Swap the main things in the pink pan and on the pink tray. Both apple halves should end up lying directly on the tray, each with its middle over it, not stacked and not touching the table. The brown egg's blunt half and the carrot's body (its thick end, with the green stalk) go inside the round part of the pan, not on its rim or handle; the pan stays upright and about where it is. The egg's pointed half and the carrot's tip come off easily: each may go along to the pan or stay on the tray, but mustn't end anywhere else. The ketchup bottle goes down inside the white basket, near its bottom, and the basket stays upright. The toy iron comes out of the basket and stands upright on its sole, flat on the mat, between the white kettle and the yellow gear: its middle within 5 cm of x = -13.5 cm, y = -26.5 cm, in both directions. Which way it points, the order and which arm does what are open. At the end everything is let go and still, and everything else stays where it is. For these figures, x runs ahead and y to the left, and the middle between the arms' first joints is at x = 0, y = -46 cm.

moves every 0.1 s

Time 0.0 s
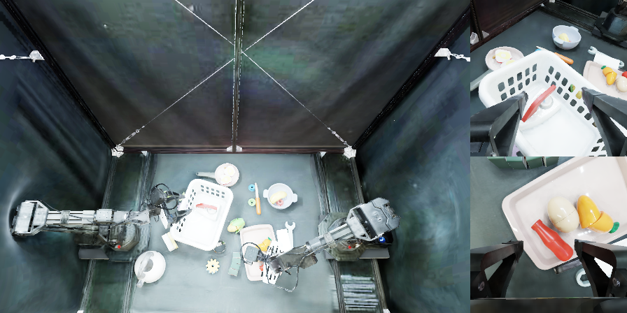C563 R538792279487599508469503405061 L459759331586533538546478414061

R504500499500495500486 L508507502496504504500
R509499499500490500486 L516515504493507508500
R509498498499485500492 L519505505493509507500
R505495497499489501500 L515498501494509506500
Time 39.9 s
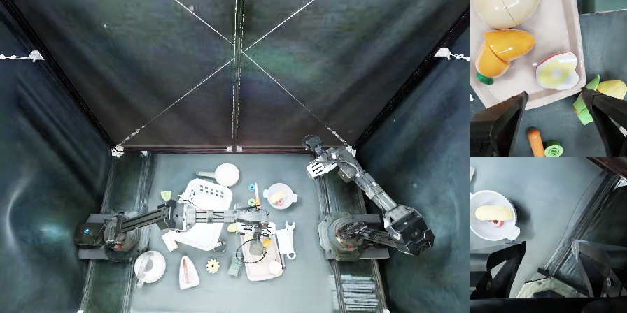C563 R590762366494599514413502451054 L526798311491599491401492510060

L522484482513536488500
L526481477512538486500
L526478480510537484500
L523477484509536484500
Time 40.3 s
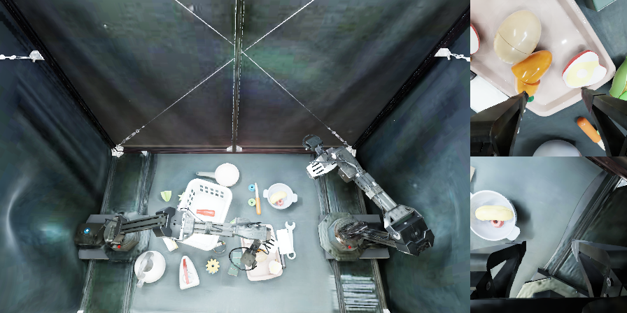C563 R590762366494599514413502451054 L533796303505600505416501554060

L520483488506525487500
L518490490504515491500
L511493494502507495500
L506494496501503497500
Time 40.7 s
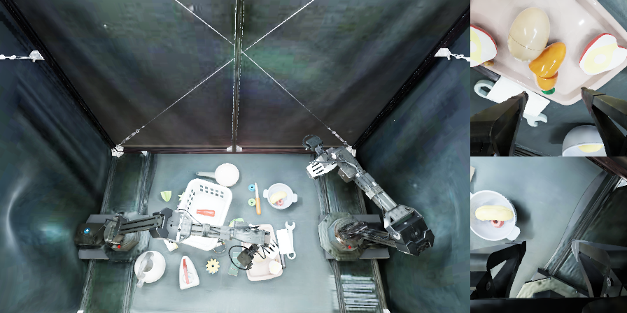C563 R590762366494599514413502451054 L537794300514599507427506568060

L505494497
L504494498
L504494498
L504494498
L503495498
L504494498
L503495498
L503496498
L502497498
L502497498
L502497498
L502497498
L502497498
L502497498
L502497499
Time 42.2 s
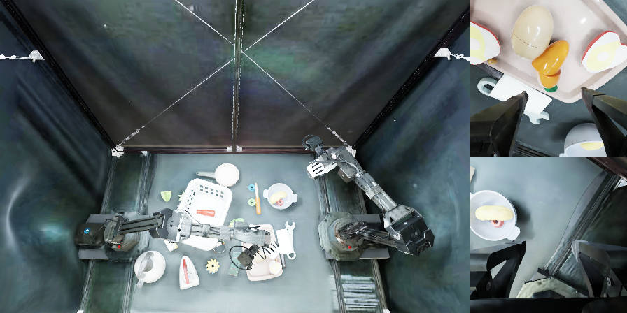C563 R590762366494599514413502451054 L538793300516599507427507568060

L501498498
L501498499
hold
hold
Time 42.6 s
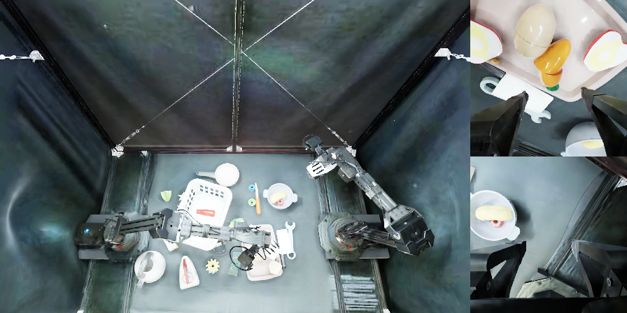C563 R590762366494599514413502451054 L538793300516598507427507568060

hold
hold
L503512500500500500488
L505524500499500500488
L506530501499500500493
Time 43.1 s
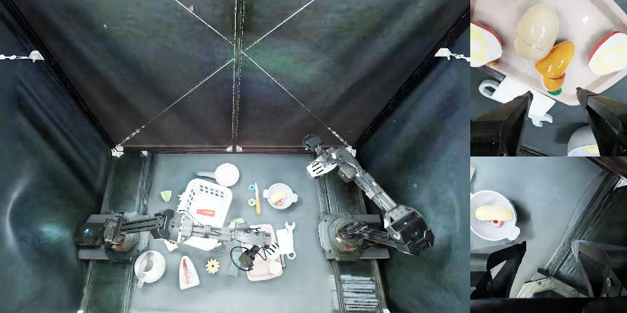C563 R590762366494599514413502451054 L540797299517598507428508569048

L506528502
L504526502
L504524502
L503516503
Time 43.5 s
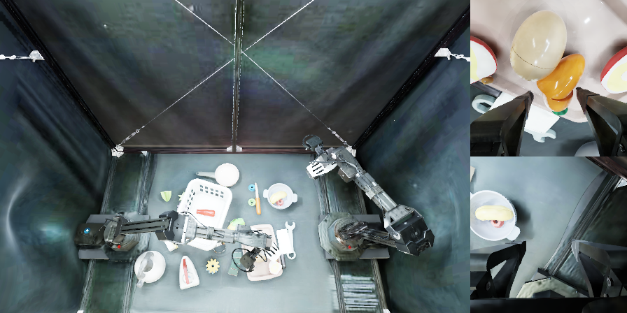C563 R590762366494599514413502451054 L541805299517598507428507569048

L502507504
L500503503
L500502503
L500503503
L499503503
L500502503
L500502504
L499502503
L499502503
L499502504
L499502504
L499503504
L499502504
L499502504
L499503504
L499503504
L499502504
L499502504
L499502504
L499502504
L499503504
L499502504
L499502504
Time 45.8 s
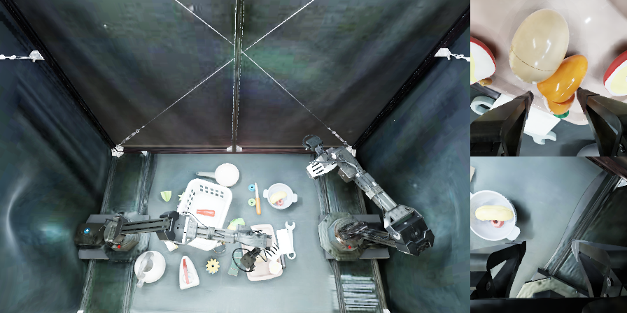C563 R590762366494599514413502451054 L542805299517598507428508569048

L499502503
L499502502
L499502503500499500460
L499502502500499500460
L499503502500499501466
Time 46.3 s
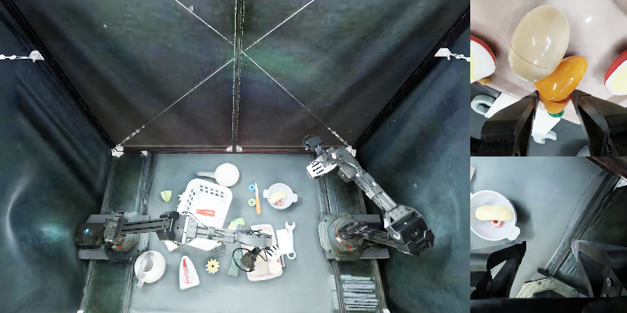C563 R590762366494599514413502451054 L542805299517598506428508569033

L498502502500499501468
L498503502500499501468
L499503502500499501468
L499503501
L499503501
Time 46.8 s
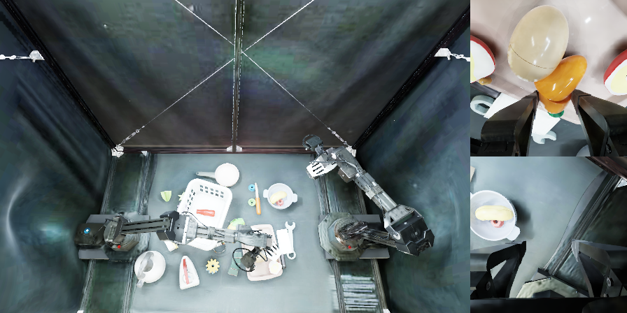C563 R590762366494599514413502451054 L542805300517598507428508569033

L496485500500496500490
L493466501500493499490
L490448513501483498490
L489435524501476496490
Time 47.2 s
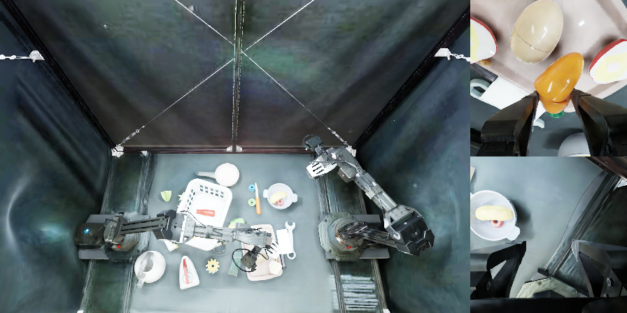C563 R590762366494599514413502451054 L539797302515598509419507558033

L488447541502469495490
L490461555503466495490
L487476568503466495490
L483483575503467496490
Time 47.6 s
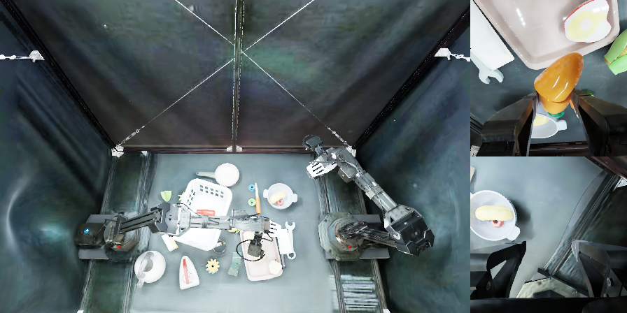C563 R590762366494599514413502451054 L535787320513597518403509521032

L478486576504468497490
L475488575504468498490
L470488572504469498490
L467489570504469498490
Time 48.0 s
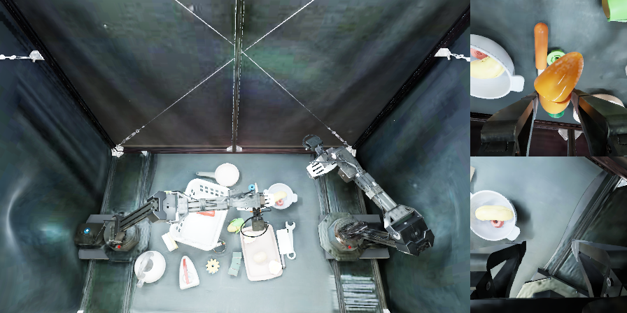C563 R590762366494599514413502451054 L526785346506596527402511482032

L462488568504469498490
L459489566505469499490
L455489564505468499490
L453490561505468500490
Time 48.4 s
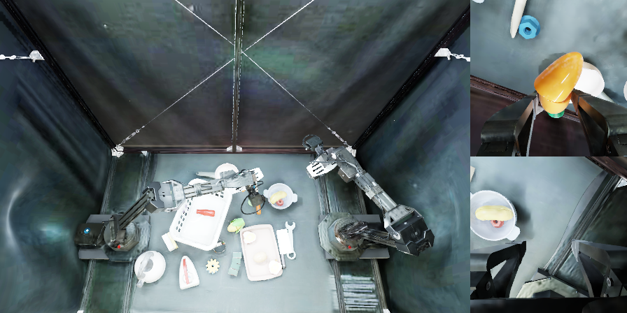C563 R590762366494599514413502451054 L512783369495595532417514446032

L456500553505467500490
L459510546504466501490
L471530532504469502490
L480548521503472503490
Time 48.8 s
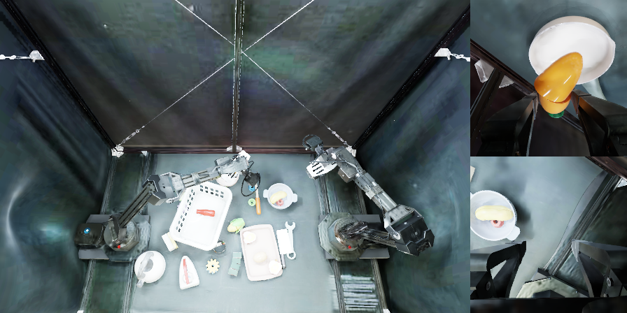C563 R590762366494599514413502451054 L499789384481593532445516418032

L491544510502480502490
L497534504502487501490
L500523502502494500490
L501519502
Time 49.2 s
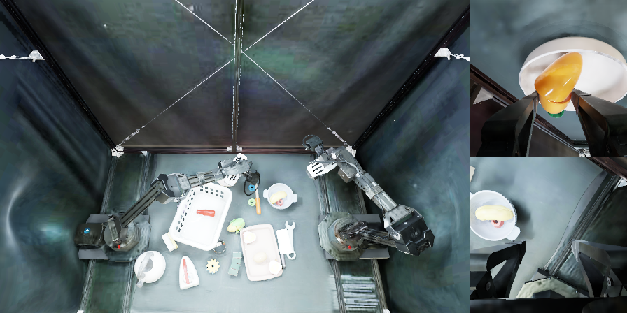C563 R590762366494599514413502451054 L497801386475592530458517411032

L500511502
L499507501
L497505501
L497505500
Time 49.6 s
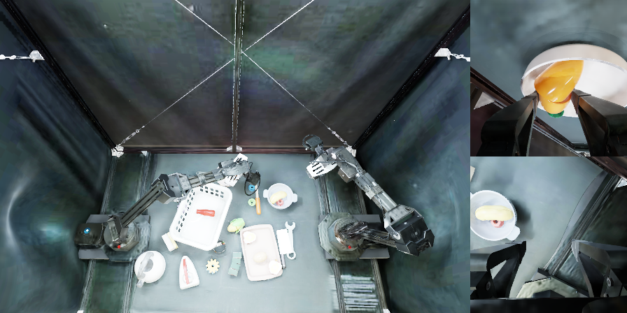C563 R590762366494599514413502450054 L498802386476592530458518411032

L497504500
L497504500
L497504500
L497504500
L497504500
L497504500
L497504500
L497503500
L498502500
hold
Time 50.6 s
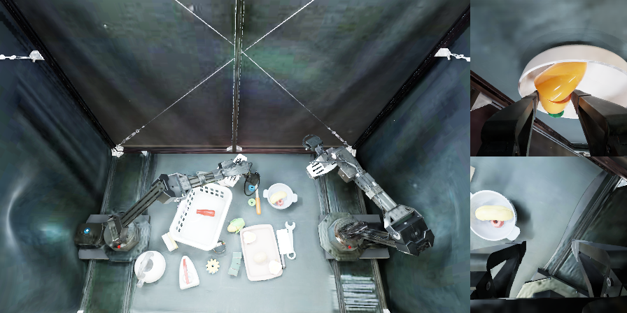C563 R590762366494599514413502450054 L497803386475592530458518411032

hold
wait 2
L500500500500500500514
L501500500500500500508
L500500500500500500506
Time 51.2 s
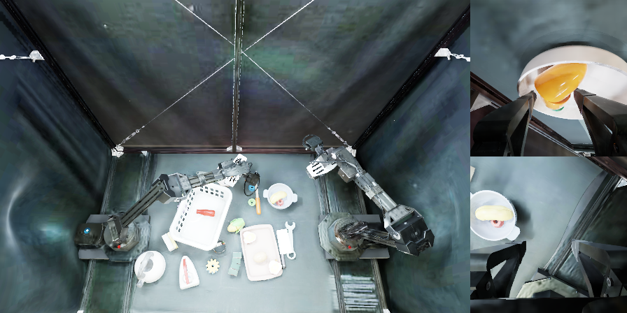C563 R590762366494599514413502450054 L497804386475592530458518411041

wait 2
L501498501
hold
L505482496500499499500
L509465490499498499500
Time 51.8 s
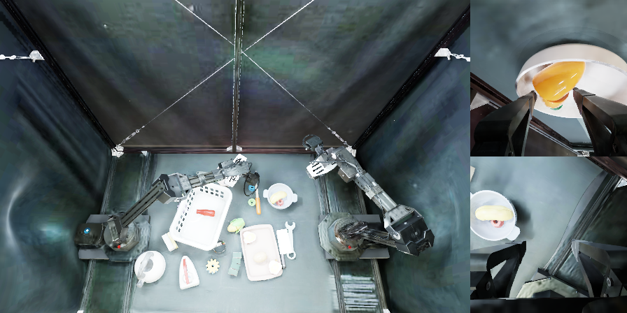C563 R590762366494599514413502450054 L497802385473592529459517410040

L519450476497495496500
L528442464496492492500
L537456447495489488500
L541472437493487484500
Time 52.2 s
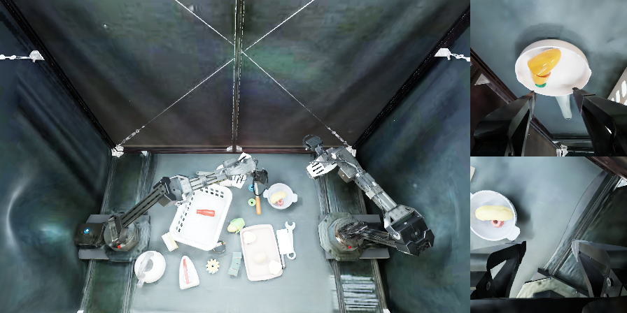C563 R590762366494599514413502450054 L505788373478595521473515405040

L541487430493489484500
L539493430494490485500
L536491428495491485500
L534489427496491485500
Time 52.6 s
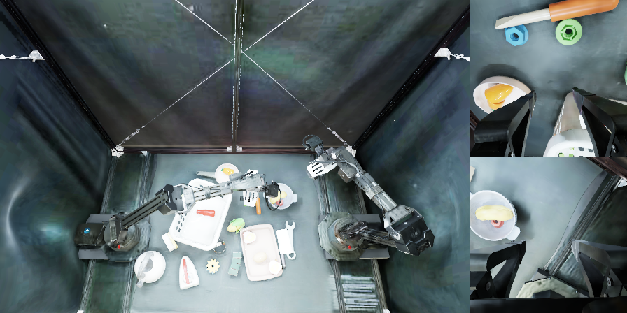C563 R590762366494599514413502450054 L517789350490599512491511401040

L529487426496491487500
L525487425495491489500
L521487424495492491500
L518486423495492491500
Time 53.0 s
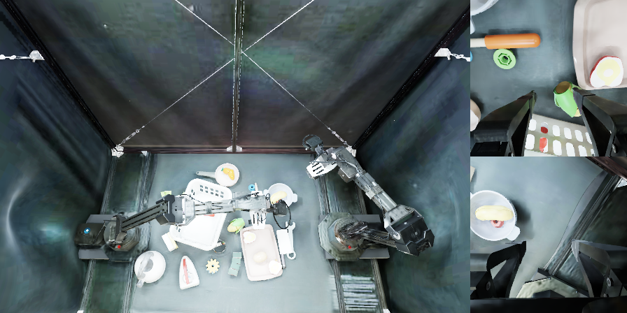C563 R590762366494599514413502450054 L524789325498600506506506400040

L515486423495491491500
L514486422495491491500
L510488425495491491500
L509490427496492490500
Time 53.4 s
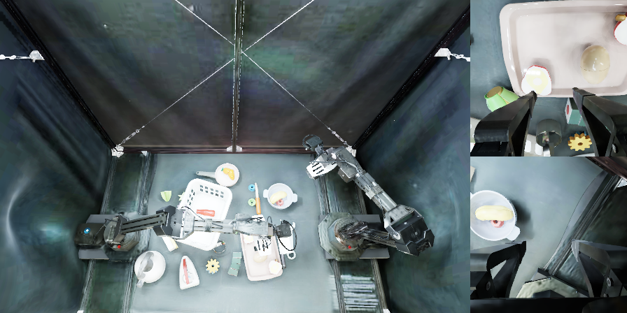C563 R590762366494599514413502450054 L528790299505600502520501402040

L508500448497495492500
L508508468498498493500
L506504488499499495500
L505499497499499497500
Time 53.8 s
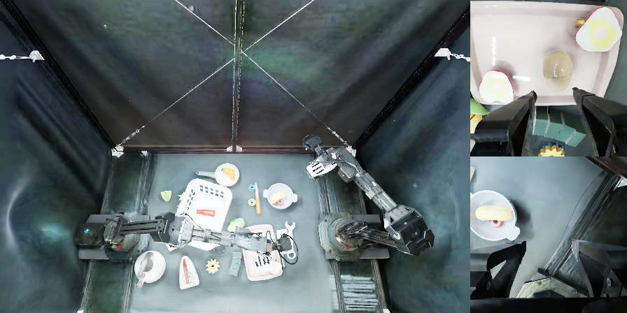C563 R590762366494599514413502450054 L529794288510599500524498403040

L503494497
L502493498
L502493498
L502493498
L502493498
L502493498
L502493498
L502494499
L502493499
L502495499
L502494499
L502495499
L502496498
L501496499
L501496499
L501496499
L501496499
L501496499
L501496499
L501496499
L501496499
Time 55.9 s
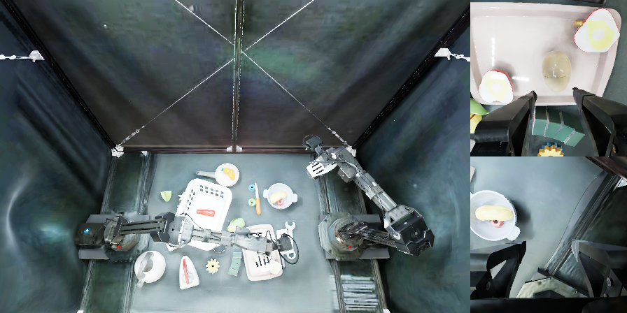C563 R590762366494599514413502450054 L530793288511599500524497403040

L501497499
L501497499
L501498499
L503510498500499499516
L505522496501497499516
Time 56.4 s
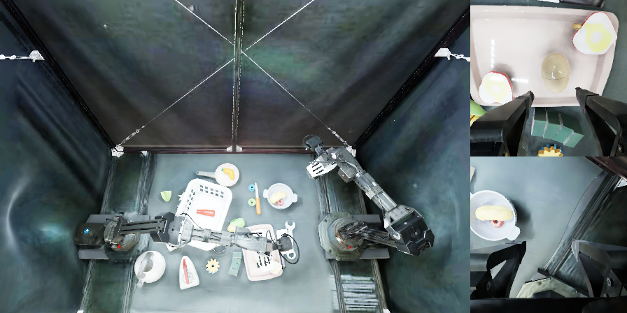C563 R590762366494599514413502450054 L531792288513599500525496403051

L505529496501497500509
L502537497501499503500
L500539498501500504500
L501536499
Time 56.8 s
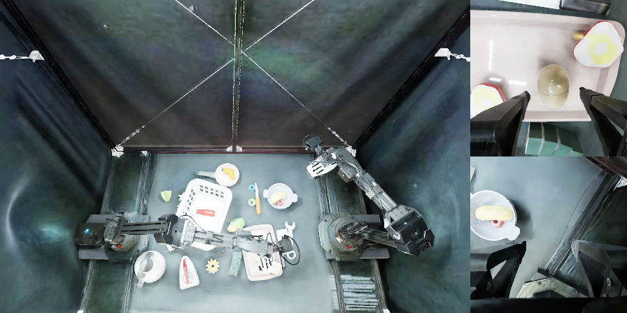C563 R590762366494599514413502450054 L533800287513599500527497404056

L500526499
L499518500
L498514500
L498513500
L498513500
L498513500
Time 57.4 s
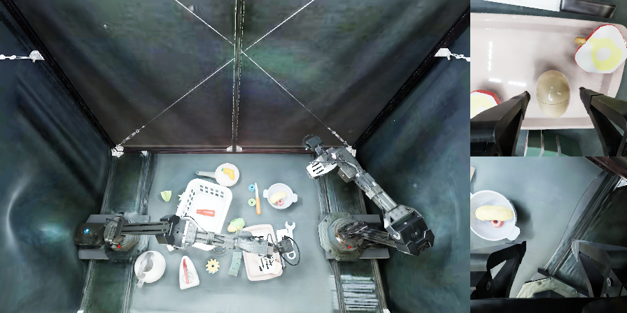C563 R590762366494599514413502450054 L533802287514599500527497404056

L497513500
L497513500
L497514500
L497513500
L496514500
L497513500
L497513500
L497513500
L497513500
L497513500
L497510500
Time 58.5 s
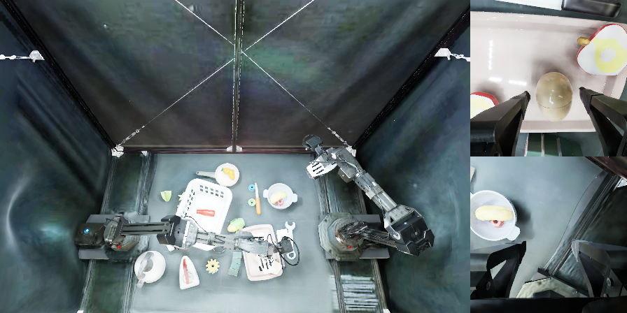C563 R590762366494599514413502450054 L533804287512599501527497404056

L498506499
L499503499
L498504499
L499502499
L499502499
L499502500
L499503499
L499502500
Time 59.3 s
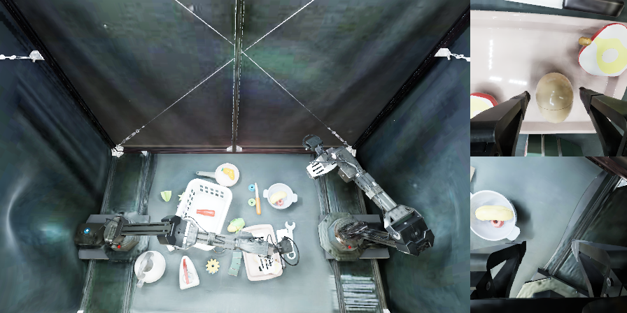C563 R590762366494599514413502450054 L533805287512599501527497404056

L499502500500500500460
L499502499500500500460
L498502499500500500460
L497502500500500501461
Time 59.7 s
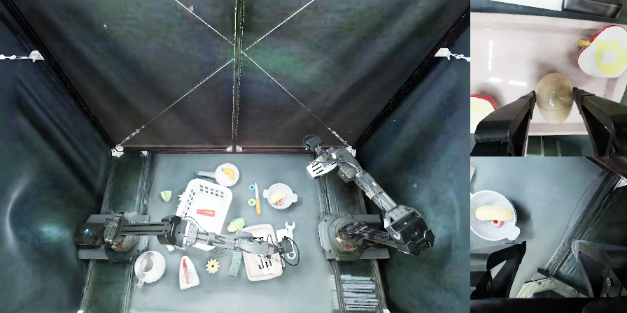C563 R590762366494599514413502450054 L533805287513599501527497404040

L497502500500500501461
L497502499500500501461
L497502499
L497502500
L495482501500504501490
L494463502500507501490
L492450520500516500490
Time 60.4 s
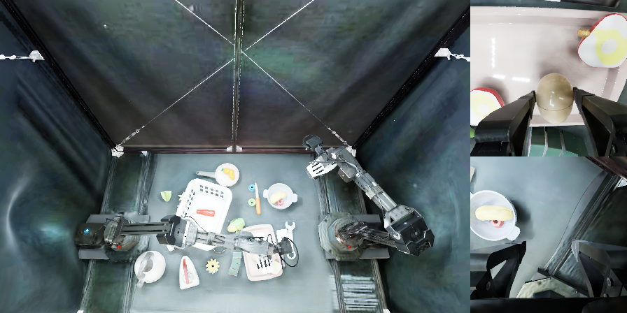C563 R590762366494599514413502450054 L531801287510600500520498402040

L494442538500523497490
L492451563500527497490
L488465578501527498490
L483473583501526499490
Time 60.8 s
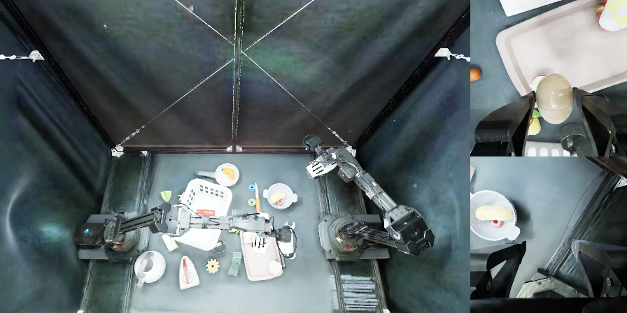C563 R590762366494599514413502450054 L529787307512599497483499401040

L480474580500526498490
L476474575499526498490
L472474573499526498490
L467475571500526499490
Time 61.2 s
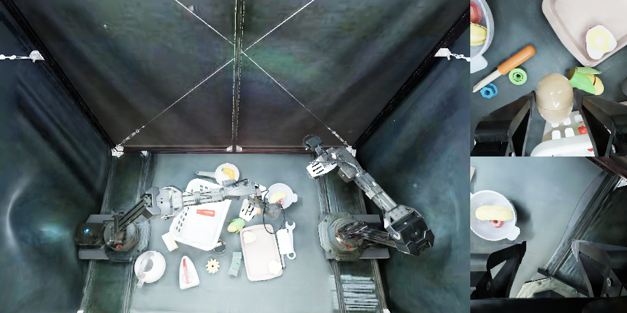C563 R590762366494599514413502450054 L522779334512599493450500414040

L464475570499526499490
L460476567499527499490
L457477565499526498490
L455485561498529498490
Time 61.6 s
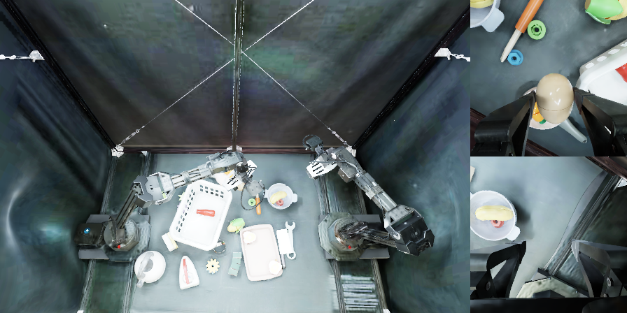C563 R590762366494599514413502450054 L509772358511599489422502438040

L455494557498532498490
L463524543498533499490
L471549532498533499490
L483563515497529499490
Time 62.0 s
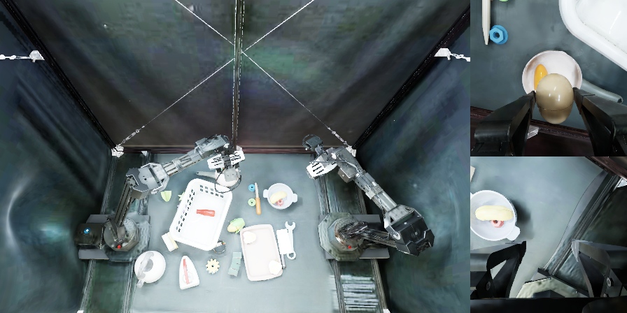C563 R590762366494599514413502450054 L498779374509599485403505476040

L490570504496525501490
L494559498497517501490
L494546497497511502490
L495534497497505502490
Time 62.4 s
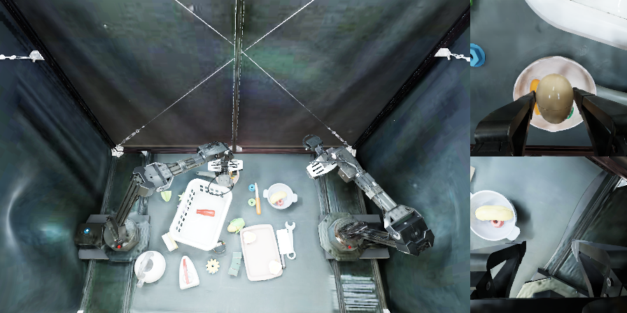C563 R590762366494599514413502450054 L498796375506598483400505498040

L494529497497502502490
L494521497497500502490
L494514497
L494509497
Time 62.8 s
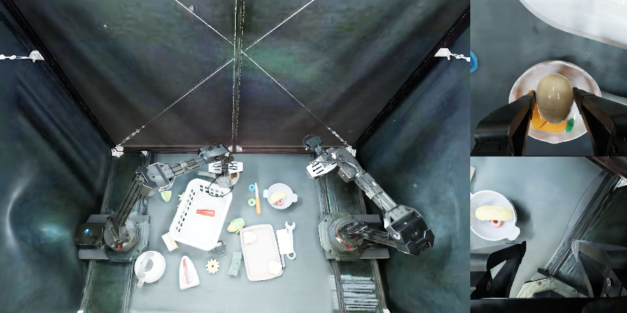C563 R590762366494599514413502450054 L498800375505598482400505499039

L494508497
L493509497
L494508497
L494508497
L494508498
L494508497
L494508498
L494508498
L494508498
L493508497
L494508498
L495506498
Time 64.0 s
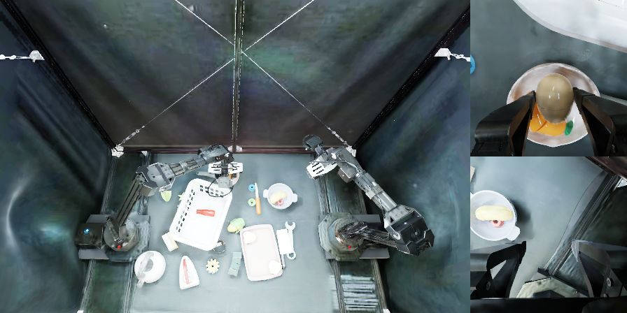C563 R590762366494599514413502450054 L497801374505598482400504499039

L495505499
L495505499
L495504499
L495504499
L495504499
L496505498
L495504499
L496504500
L497504499
L497503499
L497503499
L497503499
L497503499499500500514
L497503499499500500508
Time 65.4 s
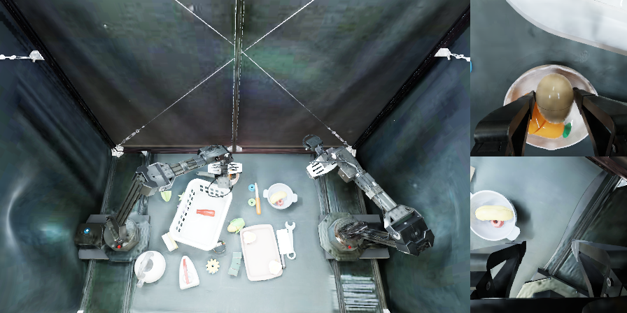C563 R590762366494599514413502450054 L497802374504598481400504499044

L498502499499500500506
L498501500
L498501500
L498501500
L498501499
L497487502
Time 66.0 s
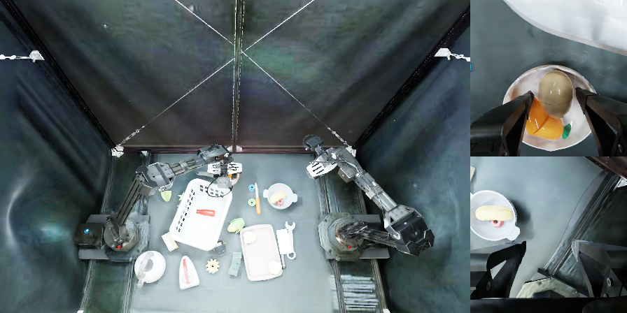C563 R590762366494599514413502450054 L496802374504598480400504499047

L497473504
L495454504
L496438503
L489436494
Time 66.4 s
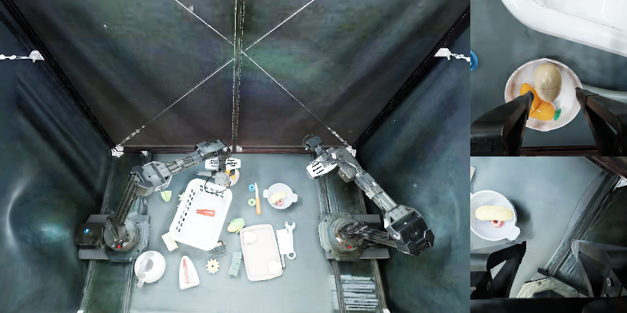C563 R590762366494599514413502450054 L493790374503598479400502499047

L482442486
L480455484
L481467483
L489481488
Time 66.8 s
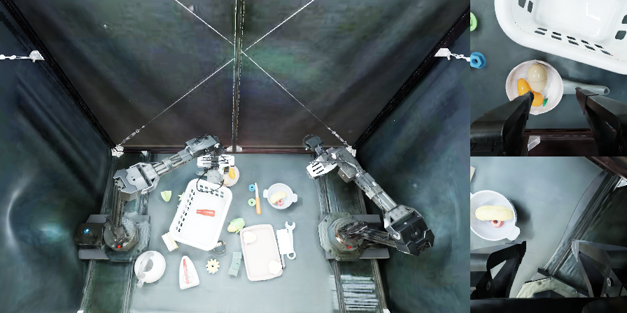C563 R590762366494599514413502450054 L487775370504598480400504499047

L496490493
L499496496
L500496497
L500496497
L500496497
L500497497
L501496498
L501496498
L501496498
L501496497
L501496498
L501496498
L501496498
L501496498
L501496497
